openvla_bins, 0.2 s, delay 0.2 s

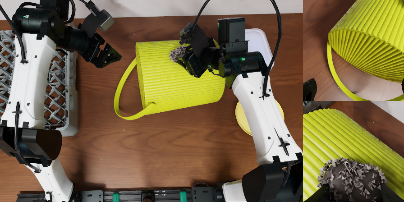R 95 -138 707, -59 -22 78, 65 -70 29, 44. L -124 -152 684, 62 4 78, 60 62 -51, 90. Camera 885, 0 -32 -95

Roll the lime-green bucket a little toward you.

111 130 125 129 126 122 104 128 128 128 128 128 128 255
